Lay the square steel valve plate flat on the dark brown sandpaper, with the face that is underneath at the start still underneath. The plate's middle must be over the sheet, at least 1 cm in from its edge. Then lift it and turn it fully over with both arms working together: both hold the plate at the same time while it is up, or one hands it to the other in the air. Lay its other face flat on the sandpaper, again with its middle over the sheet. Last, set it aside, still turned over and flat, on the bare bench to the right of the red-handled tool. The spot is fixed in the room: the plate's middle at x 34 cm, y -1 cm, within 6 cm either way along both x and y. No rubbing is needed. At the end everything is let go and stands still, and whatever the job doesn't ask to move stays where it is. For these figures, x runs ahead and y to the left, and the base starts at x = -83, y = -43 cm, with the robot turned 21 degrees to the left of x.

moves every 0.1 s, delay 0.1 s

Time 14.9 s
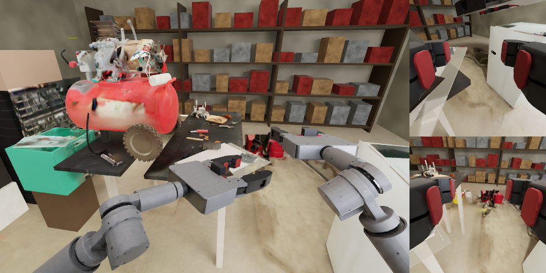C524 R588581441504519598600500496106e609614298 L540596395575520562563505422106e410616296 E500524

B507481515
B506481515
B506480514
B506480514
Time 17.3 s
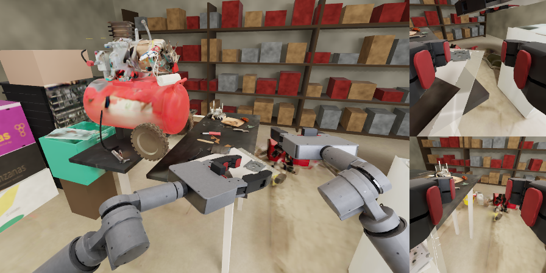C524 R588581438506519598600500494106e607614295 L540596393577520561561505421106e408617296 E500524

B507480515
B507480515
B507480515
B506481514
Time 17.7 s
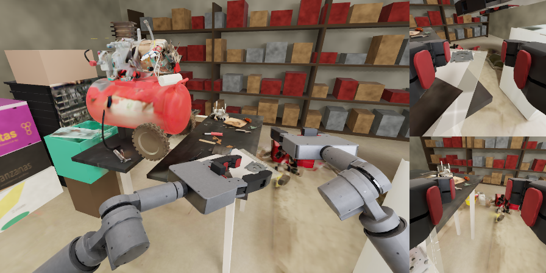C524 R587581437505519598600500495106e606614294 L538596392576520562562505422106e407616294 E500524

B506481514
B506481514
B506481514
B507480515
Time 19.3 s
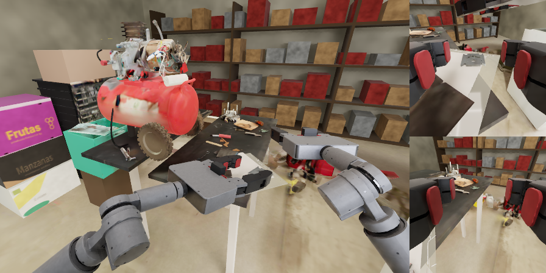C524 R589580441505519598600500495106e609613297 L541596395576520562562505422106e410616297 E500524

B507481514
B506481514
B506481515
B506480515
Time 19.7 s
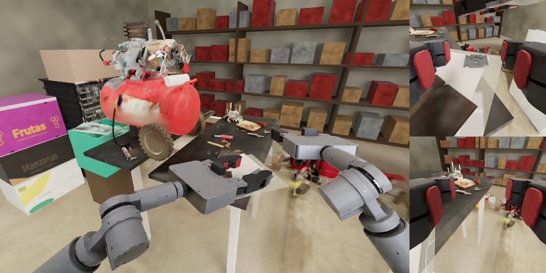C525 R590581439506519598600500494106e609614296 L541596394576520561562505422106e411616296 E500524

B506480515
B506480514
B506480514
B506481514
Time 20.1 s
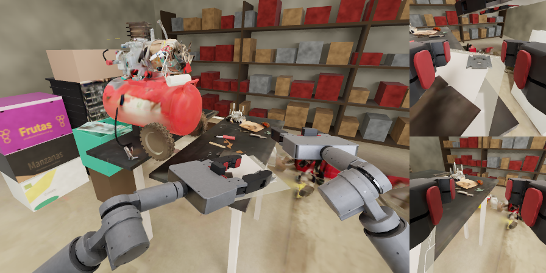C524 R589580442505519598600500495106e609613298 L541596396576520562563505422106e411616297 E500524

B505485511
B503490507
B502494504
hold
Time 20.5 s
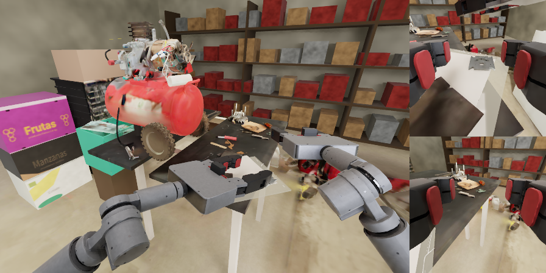C524 R592582440505519598600500495106e612614296 L543597394576520562562505422106e413617296 E500524

hold
hold
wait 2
L503500501
L507500502
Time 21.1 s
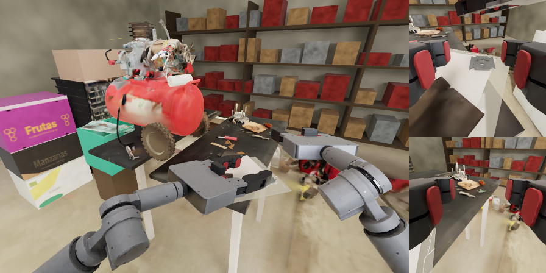C524 R592582439505519598600500495106e612614296 L544597394576520562562505422106e414617296 E500524

L514501505
L520501507500501499500
L522503508501502499500e505489508
L521506507e503489509
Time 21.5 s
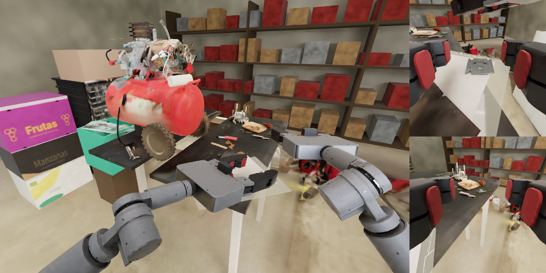C524 R592582439505519598600500495106e612614296 L550597397577519561562505421106e417615297 E500524

L515510506500502500500
L510514504
L505513502
L502510500
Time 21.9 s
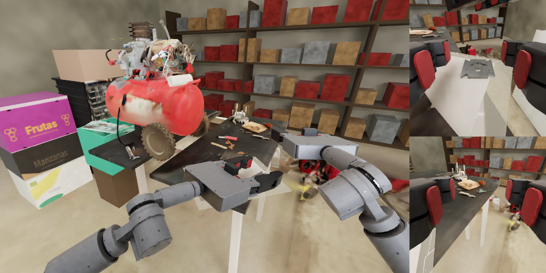C524 R592582439505519598600500495106e612614296 L555603400578519560560505420106e418613299 E500524

L500508500
L500505500
L500502500
hold
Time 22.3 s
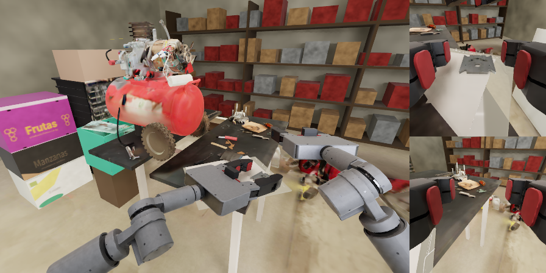C524 R592582439505519598600500495106e612614296 L555605399578519560560504420106e418614298 E500524

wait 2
L501502499
L502503498
L501507499
L501508499
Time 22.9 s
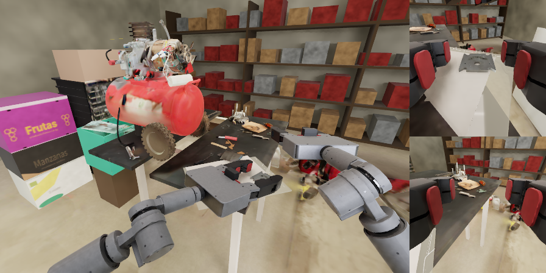C524 R592582439505519598600500495106e612614296 L556606399578519560560505420106e418615297 E500524

L500507500
L500504500
hold
Le496499502
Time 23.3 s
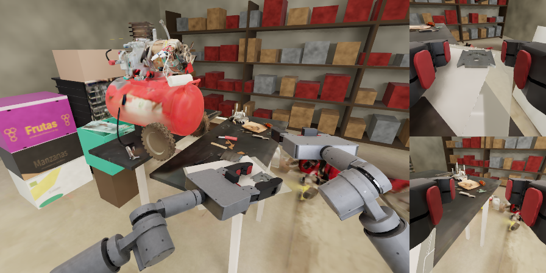C524 R592582439505519598600500495106e612614296 L556608399578519560560505420106e418616296 E500524

Le495499502
hold
hold
hold
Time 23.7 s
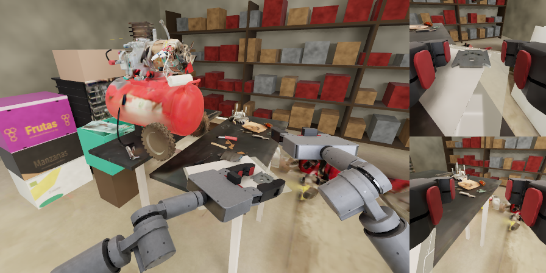C524 R592582439505519598600500495106e612614296 L557608397578519559559505420106e418615297 E500524

hold
L500498500
L500496500
L499491500
L499486500
L498489502
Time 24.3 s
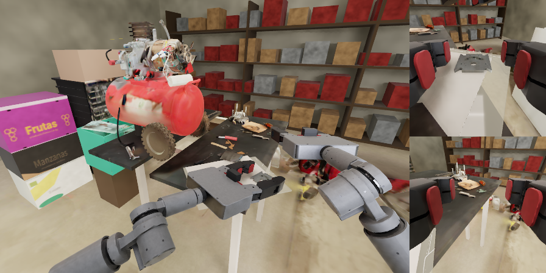C524 R592582439505519598600500495106e612614296 L557605398578519559560505420106e418614298 E500524

L497493504
L497502503
L499508501
L500508501
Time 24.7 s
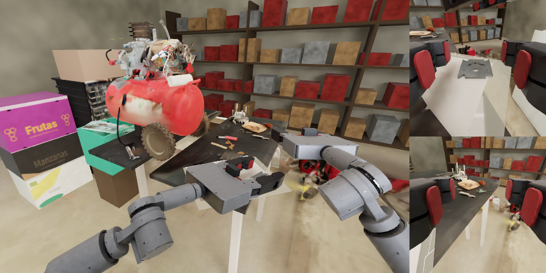C524 R592582439505519598600500495106e612614296 L556603399578519559560505420106e417613299 E500524

L500505501
hold
hold
hold
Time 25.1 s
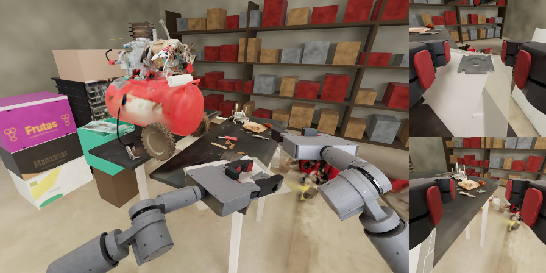C524 R592582439505519598600500495106e612614296 L556605399578519559560504420106e417614298 E500524

hold
L500502500
L500503500
L500506500
L500508500
L500507500
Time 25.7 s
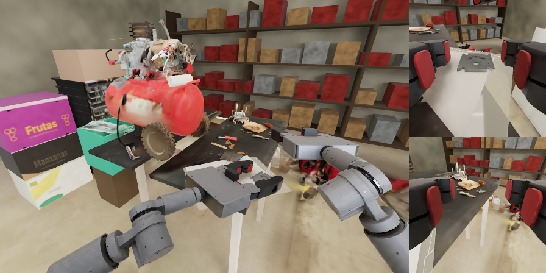C524 R592582439505519598600500495106e612614296 L556607399578519559560504420106e417614298 E500524

L500504500
hold
hold
hold
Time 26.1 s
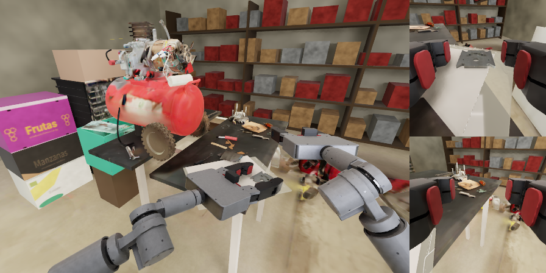C524 R592582439505519598600500495106e612614296 L556608399578519559560504420106e417615297 E500524

hold
L500501500501500500460
L500501500501500500460
L501501500500500500460
L501501501500500500460
L501500501500500500460
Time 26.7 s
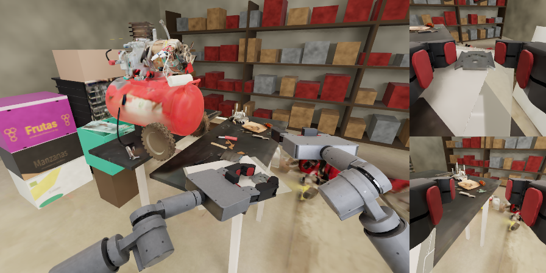C524 R592582439505519598600500495106e612614296 L556608399579518559559505420057e417615297 E500524

L501500501500500500460
L501501501500500500460
L501501500
L501499500
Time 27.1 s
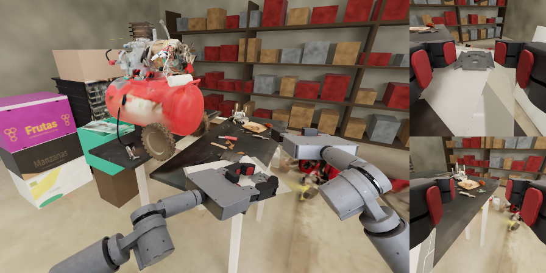C524 R592582439505519598600500495106e612614296 L556608400578518559560505420057e417615297 E500524

L501498501
L501496501
L500494500
L500489500
L500485500
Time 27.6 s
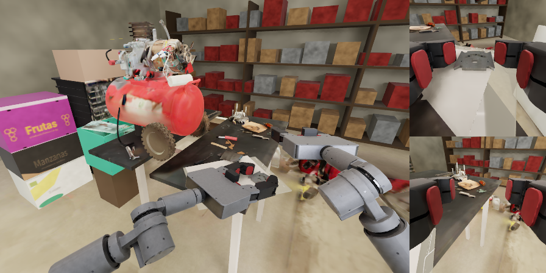C524 R592582439505519598600500495106e612614296 L556608401578520560560506420056e417613298 E500524

L496485499
L492485498501499500490
L474488497501498500490
L458490495500497500490
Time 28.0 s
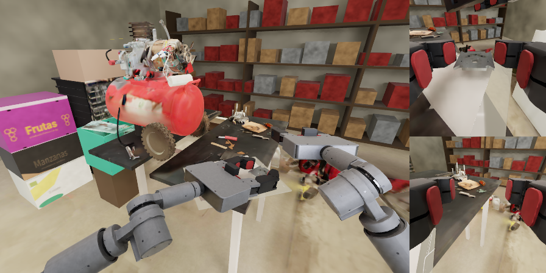C524 R592582439505519598600500495106e612614296 L553599398578518560560506420056e413613299 E500524

L451492494500497499490
L447500495500496500490
L447504495500496500490
L449510495499497500490
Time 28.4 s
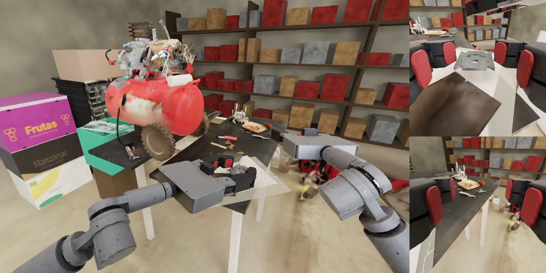C524 R592582439505519598600500495106e612614296 L530598396575518564564505424056e400618296 E500524

L460512496499497500490e476517480
L470516497e486518478
L485517498
L496512499500499499490
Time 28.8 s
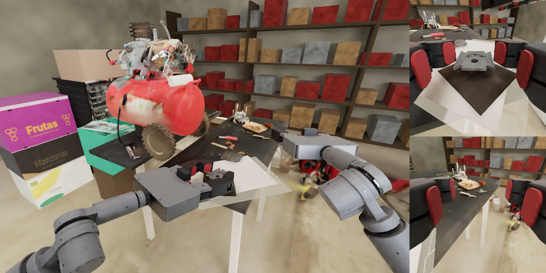C524 R592582440505519598600500495106e612614296 L516603396572519567567505426056e392623290 E500524

L499510500
L500508500
L500508500
L500507500
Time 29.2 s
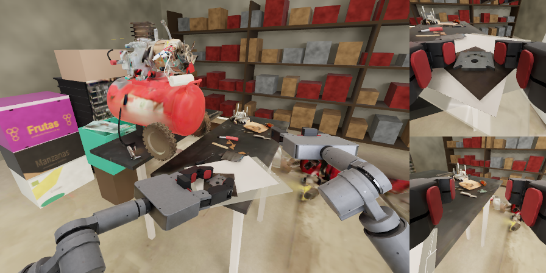C524 R592582439505519598600500495106e612614296 L517608395572519567567504426056e391626286 E500524

L500506500
L500504500
L500504500
L500503500
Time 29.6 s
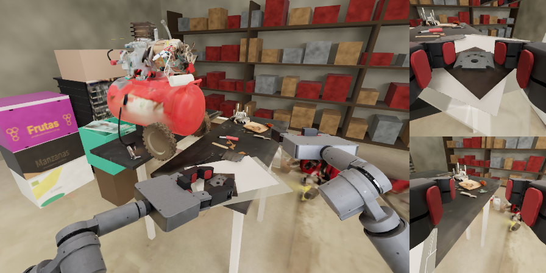C524 R592582439505519598600500495106e612614296 L517608395572518567567504426056e391627285 E500524

hold
hold
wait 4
L500497500
L500495500
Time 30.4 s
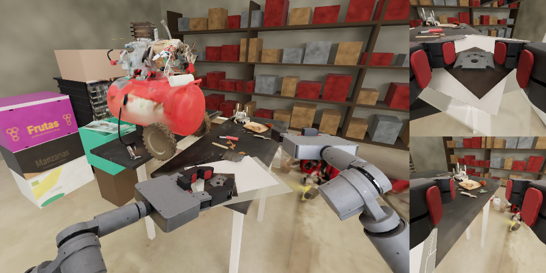C524 R592582439505519598600500495106e612614296 L517608395572517567567504426056e391627285 E500524

L500492500
L500490500
L500488500
L500485500
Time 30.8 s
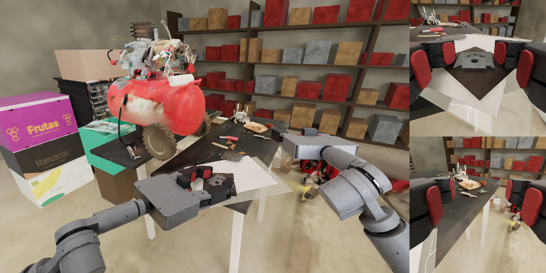C524 R592582439505519598600500495106e612614296 L516607395572519567568505427056e391625287 E500524

L500482500504501502490
L500480501507502505490
L499474501514504510490
L499468501520506514490
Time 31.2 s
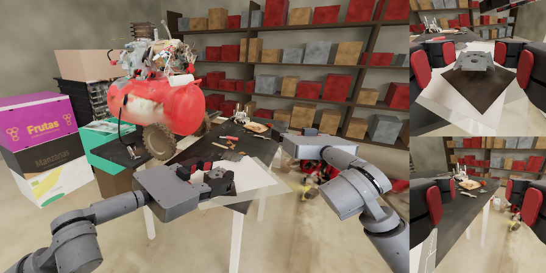C524 R592582439505519598600500495106e612614296 L516599395572518567566514426056e390621291 E500524

L495469503528507519490
L493469505534508523490e468470514
R497497498 L488473508536507524490
R494495497500498500500 L484476511537506524490
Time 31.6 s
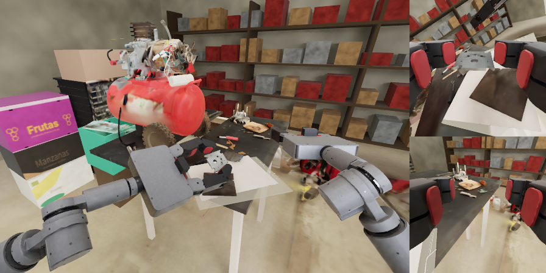C524 R592581439505519598600500495106e612614296 L515587397575512565546561435056e378609298 E500524

R486490494500496500500e505495503 L482481512539506525490
R480486490501495500500 L482486512539506525490
R471481484501493500500 L483490511539504524490
R465480480501492500500 L486494509538503523490e487495494
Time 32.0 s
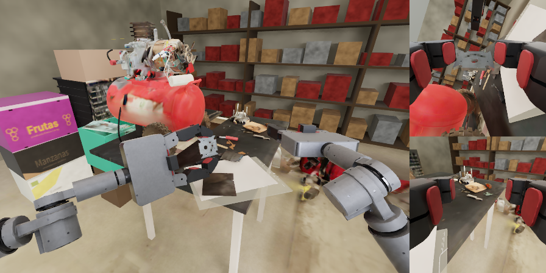C524 R584576435498518598600501502106e612612298 L505580403578503563507599487055e364598298 E500524

R458479474501491500500 L490495506539503523490
R455480470501490500500e501492505 L491498505539502523490
R455483469501489500500e503493504 L495500503539501523490
R455485468501489500500 L497499501540500522490
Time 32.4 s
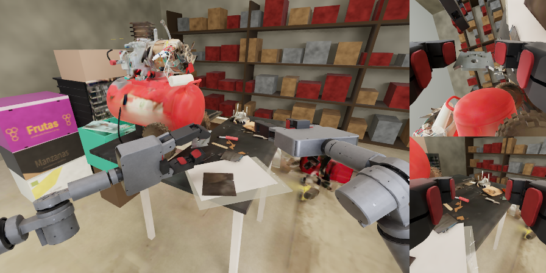C524 R565567423483516597599501517106e611610300 L501578406580495559473586543055e362600295 E500524

R455489466501490501500 L500500499540499521490
R453490465501489500500 L501500498540498521490
R453491466501489500500e495496503 L501501499540497520490
R454492466501490500500 L502503499538497520490
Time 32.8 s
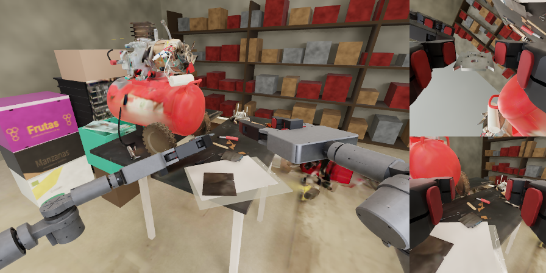C524 R547562409469515594595500532106e608609301 L501579406582487556452536580055e369611292 E500524

R454494467501490500500 L502503499531497516490
R452495466501489500500 L501500499526497512490
R453497470501490500500 L501501499517498508490
R452498473501490500500 L501500499510499505490
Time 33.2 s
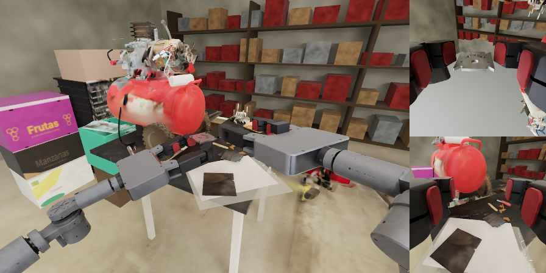C524 R529560396457513589590499544106e605608301 L501579406583482553446496584055e377618290 E500524

R458498483501491500500e496497502 L501501499504499502490
R463498491501493500500e500495503
R477499500500496500500
R488499505500497500500
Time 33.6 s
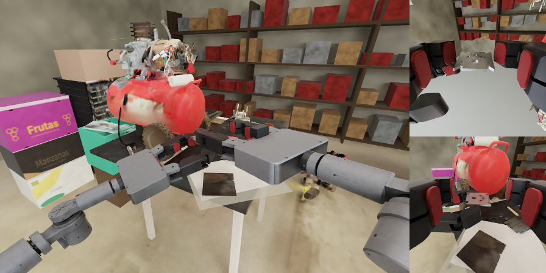C524 R512560390446513583584499555106e602607302 L502579405583482552446488583055e379619289 E500524

R495500503
hold
hold
hold
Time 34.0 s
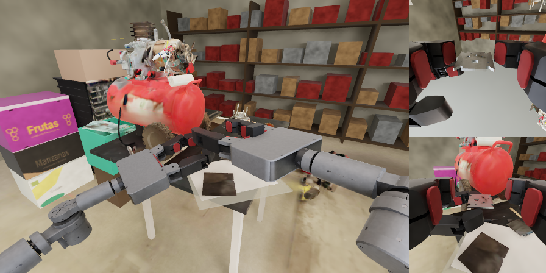C524 R510559391445513582583499556106e602607302 L502579405583482552446488583055e379619289 E500524

R497500505
R495500509
R490502517500500501500
R486503523
R487509521e505502498
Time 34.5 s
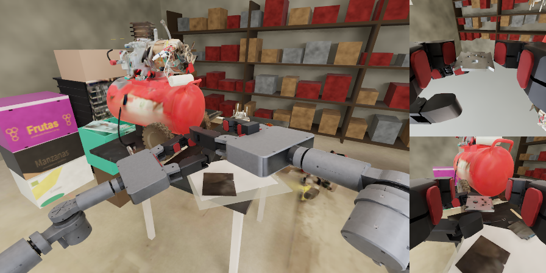C524 R507560396445513582583500556106e602607302 L502579405583482552446488583055e379619289 E500524

R490515516500500501500e509506495
R495515509
R499514503501500501500
R500511501
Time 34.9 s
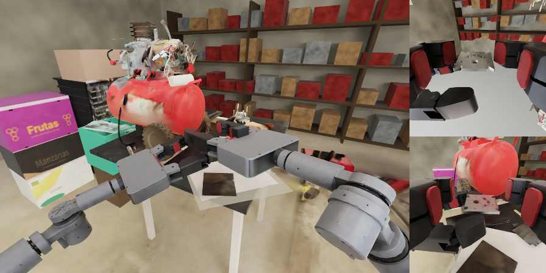C524 R503566402444511582583500556106e603609300 L502579405583482552446488583055e379619289 E500524

R500507501
R500503500
Re504498501
Re504498502
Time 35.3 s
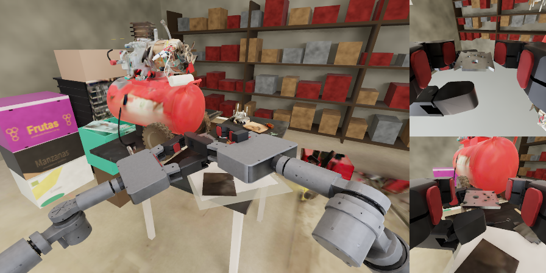C524 R503568402444511582583500556106e604612299 L502579405583482552446488583055e379619289 E500524

hold
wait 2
R500501500
R500503500
R500503500
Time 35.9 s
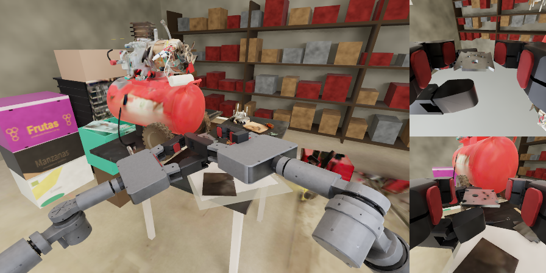C524 R503568402444511582583500556106e605611299 L502579405583482552446488583055e379619289 E500524

R500502501
hold
hold
hold
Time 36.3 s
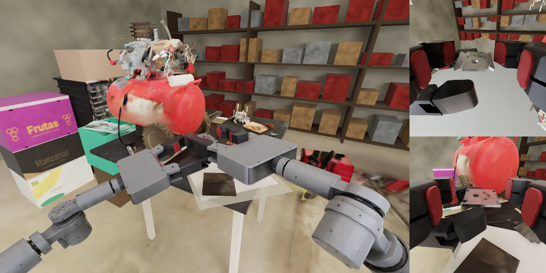C524 R503569402444511582583500556106e605612298 L502579405583482552446488583055e379619289 E500524

hold
R500502500
R500503500
R500503500
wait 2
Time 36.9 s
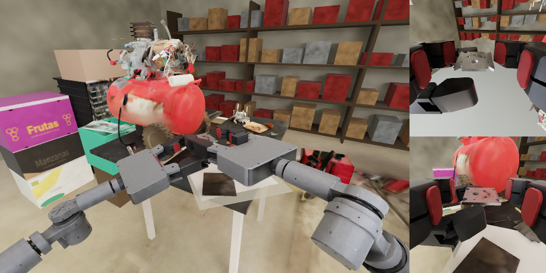C524 R503570402444511582583500556106e606612298 L502579405583482552446488583055e379619289 E500524

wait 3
R500501500500499500460
R500500500500499500460
R500500500500500500460
R500500500500500500460 L499500500500500500460
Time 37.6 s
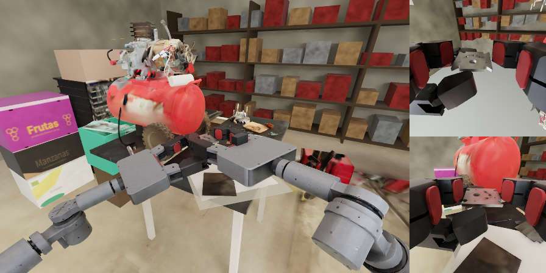C524 R503570402443510582582500557060e606612298 L502579405584481552446488583053e379619289 E500524

R500500500500500500460 L500500500500500500460
R500500500500500500460 L500500500500500500460
R500500500500500500460
R500500500500500500460
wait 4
L500501500500500500540
L500501500500500500540
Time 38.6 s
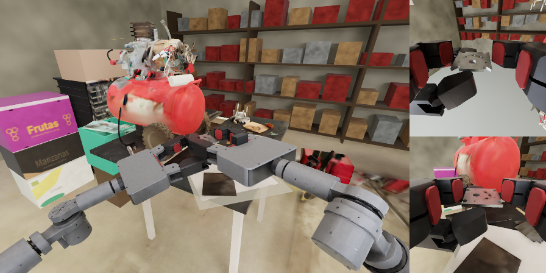C524 R503570402443510582582501557058e606612298 L502579405584481552446488583052e379619289 E500524

L500501500500500500540
R500500500500500500460 L500501500500500500522
R500500500500500500460 L496505500500500500535
R500500500500500500460 L494509498500500500507
